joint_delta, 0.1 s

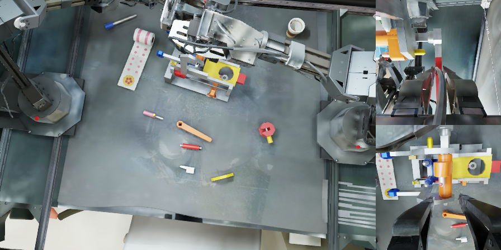R joints -9 26 -38 -14 97 94, 121 15 231, 25 2 -97, -23 -97 -8, 33. L joints 47 13 22 -109 63 129, 225 2 245, -21 -98 -1, 98 -21 1, 9. Camera -196 22 919, 19 1 -98, 9 -100 1

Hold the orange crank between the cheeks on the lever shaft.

R498504498499504499501 L492487514493492504491
